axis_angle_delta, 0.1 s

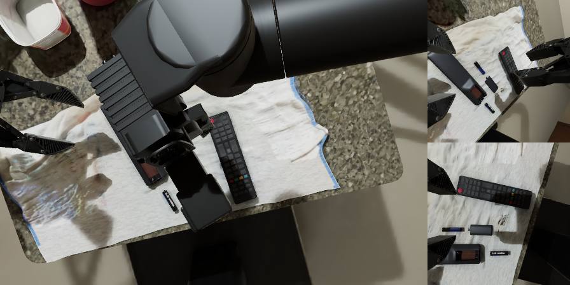R 244 -37 130, -16 -5 -99, -31 95 0, 60. L 311 122 117, -36 -68 -64, -89 46 1, 59. Camera 254 -94 717, -4 1 -100, -23 -97 0

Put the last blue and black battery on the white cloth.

right position: 1.1 -0.4 0.5; rotation: 0.00 -0.79 -0.62 0.9; gripper: 6.0
left position: 0.0 0.4 0.7; rotation: 0.07 -0.99 -0.08 0.5; gripper: 6.0
